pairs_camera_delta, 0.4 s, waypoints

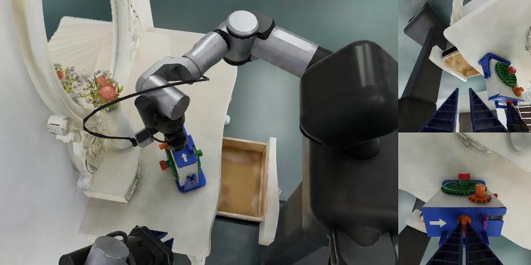R -69 33 1009, 1 47 88, -38 -82 43, 7. L -82 276 848, 33 10 94, -76 -57 32, 20. Camera 1124, 0 -49 -87

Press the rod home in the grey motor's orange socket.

R: rotation rx=-0.3 ry=+0.4 rz=+0.0 grip=+12 | L: position x=+0 y=+0 z=+0 rotation rx=+0.0 ry=-0.1 rz=-0.2 grip=+1
